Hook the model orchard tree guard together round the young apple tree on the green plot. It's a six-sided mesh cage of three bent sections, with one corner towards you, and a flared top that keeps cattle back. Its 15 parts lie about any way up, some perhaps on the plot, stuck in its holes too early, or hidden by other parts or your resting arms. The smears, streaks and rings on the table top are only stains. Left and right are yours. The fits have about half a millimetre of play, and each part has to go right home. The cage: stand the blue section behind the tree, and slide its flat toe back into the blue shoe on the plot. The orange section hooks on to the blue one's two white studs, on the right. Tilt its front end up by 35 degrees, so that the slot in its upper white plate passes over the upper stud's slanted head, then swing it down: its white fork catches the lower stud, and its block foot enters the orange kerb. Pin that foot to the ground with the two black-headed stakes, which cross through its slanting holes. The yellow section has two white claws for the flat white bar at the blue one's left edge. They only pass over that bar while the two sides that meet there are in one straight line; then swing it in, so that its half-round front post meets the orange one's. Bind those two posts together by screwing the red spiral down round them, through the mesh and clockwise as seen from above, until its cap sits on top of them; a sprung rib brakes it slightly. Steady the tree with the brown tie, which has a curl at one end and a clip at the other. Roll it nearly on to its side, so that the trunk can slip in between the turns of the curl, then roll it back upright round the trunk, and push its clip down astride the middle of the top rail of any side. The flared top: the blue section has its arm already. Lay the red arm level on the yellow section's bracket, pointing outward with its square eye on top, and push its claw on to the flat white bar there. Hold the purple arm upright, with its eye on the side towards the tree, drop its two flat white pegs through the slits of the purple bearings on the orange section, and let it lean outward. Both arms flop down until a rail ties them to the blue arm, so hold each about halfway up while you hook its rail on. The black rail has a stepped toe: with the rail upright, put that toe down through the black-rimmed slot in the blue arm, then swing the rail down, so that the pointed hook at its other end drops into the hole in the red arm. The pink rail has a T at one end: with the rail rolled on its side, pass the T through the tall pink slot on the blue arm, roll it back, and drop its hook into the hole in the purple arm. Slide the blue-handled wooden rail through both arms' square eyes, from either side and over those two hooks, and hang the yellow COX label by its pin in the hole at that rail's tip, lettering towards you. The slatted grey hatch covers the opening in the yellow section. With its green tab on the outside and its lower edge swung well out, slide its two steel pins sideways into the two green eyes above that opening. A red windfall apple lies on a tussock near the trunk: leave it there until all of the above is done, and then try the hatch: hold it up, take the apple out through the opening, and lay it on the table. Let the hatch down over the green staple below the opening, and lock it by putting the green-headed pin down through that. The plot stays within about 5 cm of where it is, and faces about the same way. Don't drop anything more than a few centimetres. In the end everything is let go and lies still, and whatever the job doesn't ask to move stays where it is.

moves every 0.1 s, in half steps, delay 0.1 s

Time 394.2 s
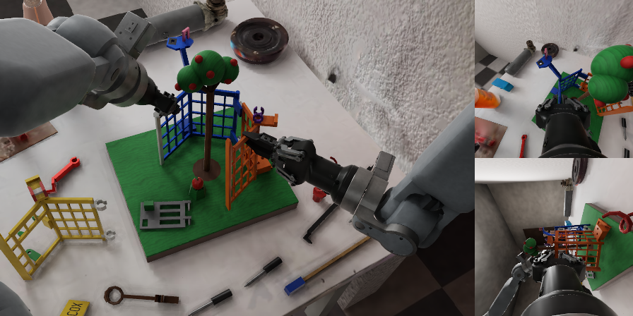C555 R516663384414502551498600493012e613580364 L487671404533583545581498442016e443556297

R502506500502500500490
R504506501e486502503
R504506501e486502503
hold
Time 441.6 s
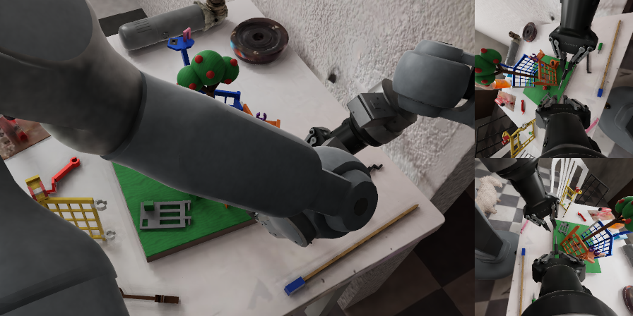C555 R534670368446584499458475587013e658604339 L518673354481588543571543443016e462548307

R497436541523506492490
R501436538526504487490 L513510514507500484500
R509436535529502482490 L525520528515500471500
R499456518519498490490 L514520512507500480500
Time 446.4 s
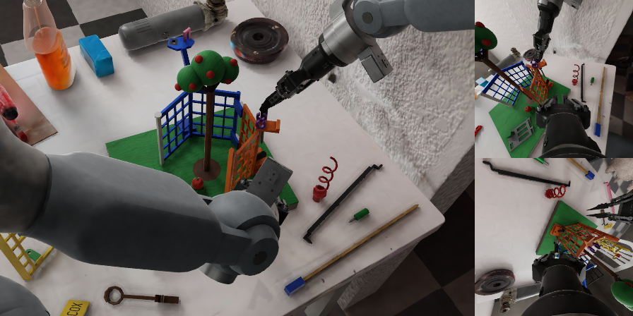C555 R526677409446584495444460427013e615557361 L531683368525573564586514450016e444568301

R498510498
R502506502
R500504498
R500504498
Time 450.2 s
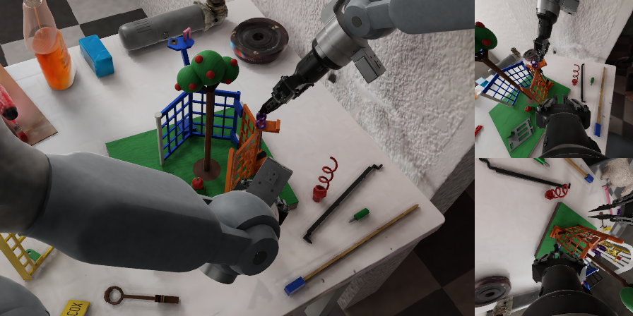C555 R526681409448585491445458428013e608559362 L531683368525573564586514450016e444568301

R501514492
R501512492
R501512492
R501512492
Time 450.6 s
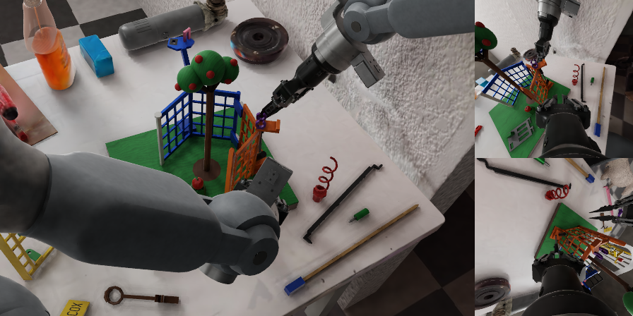C555 R526683408448585491445458428013e608559362 L531683368525573564586514450016e444568301

R500512490e490496500
R501508494e490494500
R499504496
hold
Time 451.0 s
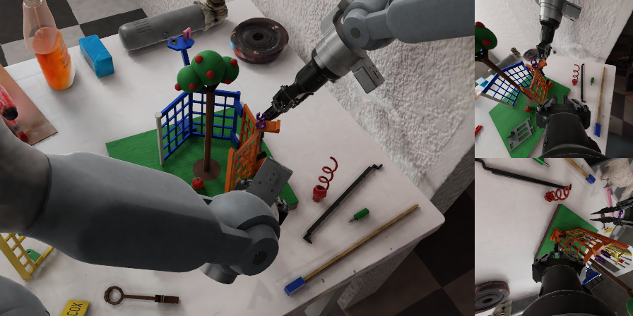C555 R526684407448585490445458428013e607559362 L531683368525573564586514450016e444568301

hold
R497504496
R499508494
R499508494
R501510492
R501512492
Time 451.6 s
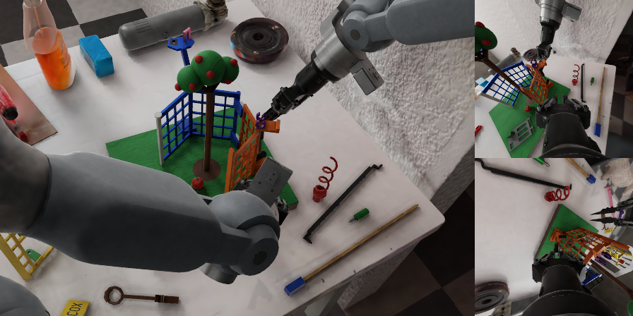C555 R526685406448585491445458428013e607559362 L531683368525573564586514450016e444568301

R501512492
R500500500
hold
hold
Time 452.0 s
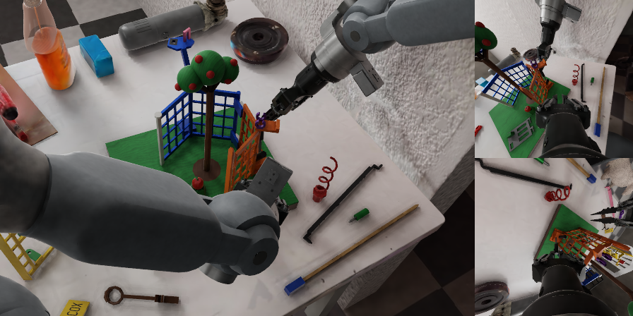C555 R526685406448585490445458428013e607559362 L531683368525573564586514450016e444568301

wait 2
R500504498
R499508494
R499508494
R499512492
R500500500
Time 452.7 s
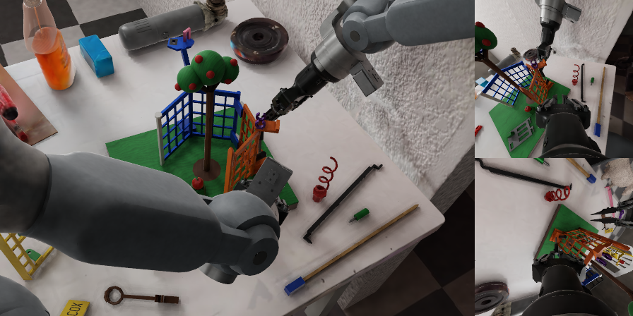C555 R526685406447584491445458428013e607559362 L531683368525573564586514450016e444568301

hold
hold
hold
hold
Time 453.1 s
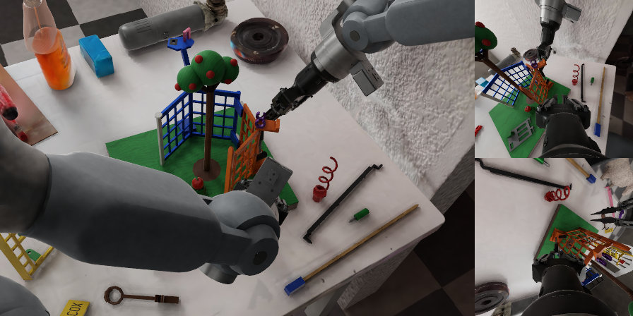C555 R526685406448585490445458428013e607560362 L531683368525573564586514450016e444568301

R500500500500500500514
R500500500500500500513
R498500500500500500511
hold
hold
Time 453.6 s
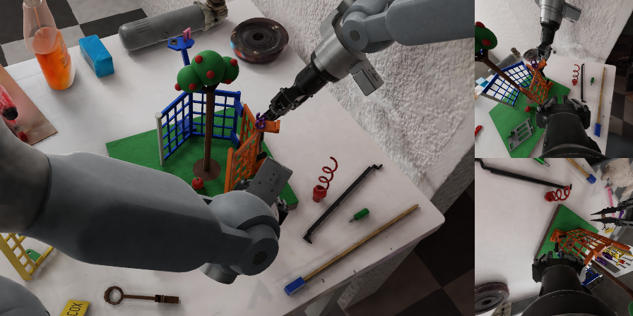C555 R526685406448585490445458428024e607559362 L531683368525573564586514450016e444568301

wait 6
R502492502
R505482505
R506474509
R508474511
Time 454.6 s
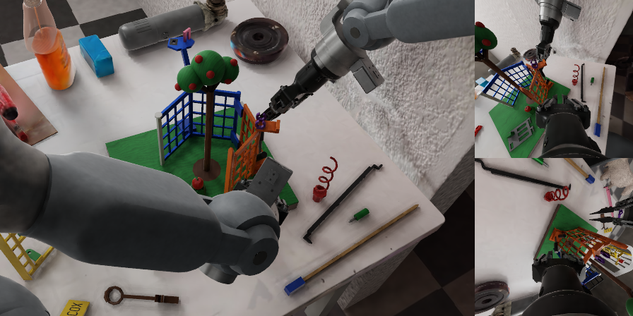C555 R526683407447585490445457428024e607558362 L531683368525573564586514450016e444568301

R507486507502500500476
R505494503502500500476
R504500499500500500484
R504500501
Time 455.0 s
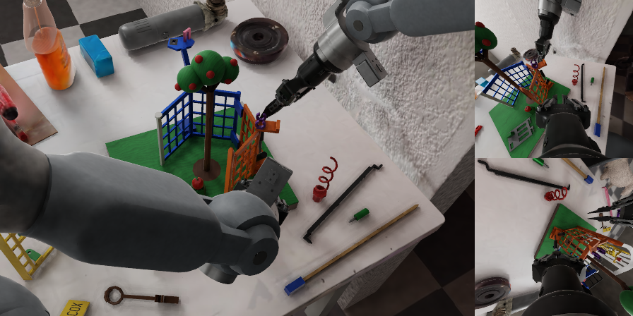C555 R526681407447585491445458428000e608557362 L531683368525573564586514450016e444568301

R504500501
R505500503
R505500503
R504500501
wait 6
R500502500
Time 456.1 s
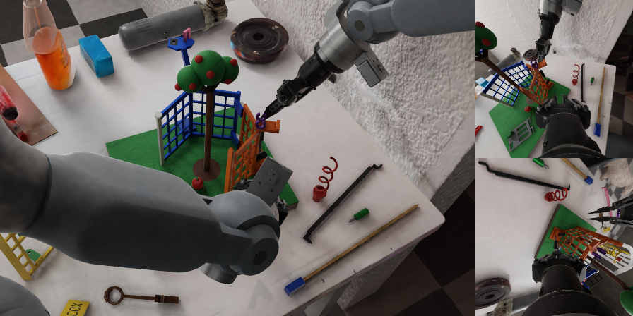C555 R527681408447584491445458428000e608557362 L531683368525573564586514450016e444568301

R499506496
R501508494
R502508491
R503508493
R502508491
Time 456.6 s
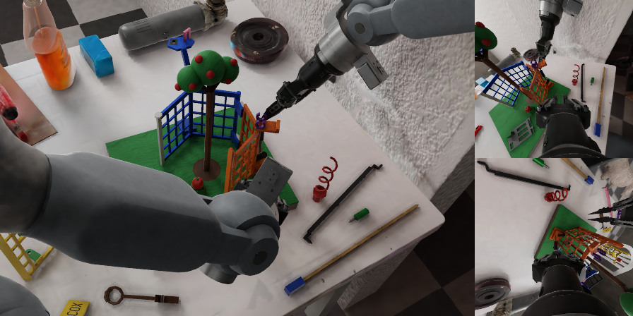C555 R527682407447585491445458428000e608557362 L531683368525573564586514450016e444568301

R501510492
R502514489
R502514489
R503518485
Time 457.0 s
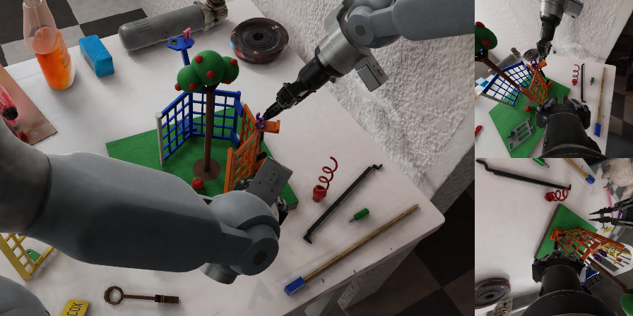C555 R527682407447584492445458428000e609557362 L531683368525573564586514450016e444568301

R503520483e490504502
R500500500500500500500
R500500500
hold
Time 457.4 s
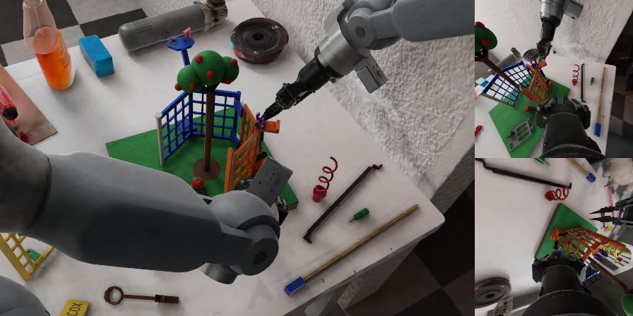C555 R527682407446584492445458428000e608557362 L531683368525573564586514450016e444568301

hold
hold
R500496502
R499492504
R499492506
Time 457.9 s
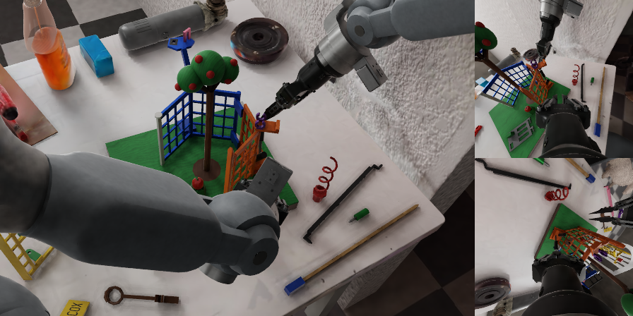C555 R526682407447584492445458428000e608557362 L531683368525573564586514450016e444568301

R499494504
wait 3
R502500498
R503504495
R505506495
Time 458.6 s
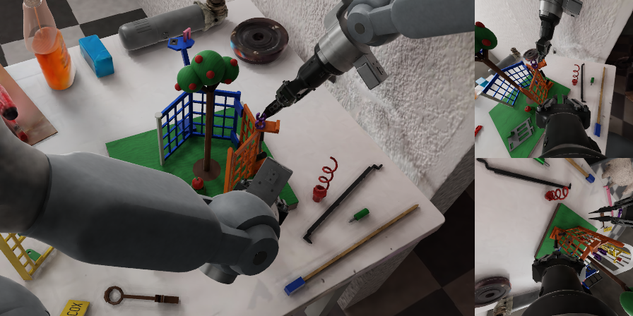C555 R526682407447584492445458428000e608557362 L531683368525573564586514450016e444568301

R503506495
R503506495
R503506493
R503506493
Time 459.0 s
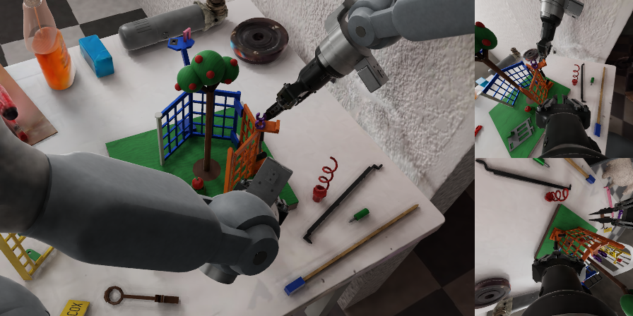C555 R527682407446584492445458427000e608557362 L531683368525573564586514450016e444568301

R502508491
R502512489
R503508493
R503510493
